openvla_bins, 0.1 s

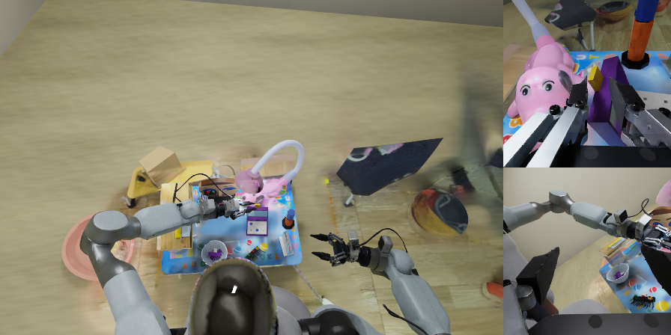R 210 262 988, -97 -23 1, 12 -46 88, 82. L 13 171 1270, 89 -3 45, 20 91 -36, 22. Camera 1288, -1 -47 -88

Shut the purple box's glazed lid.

128 128 128 128 128 128 227 128 133 123 141 125 133 61
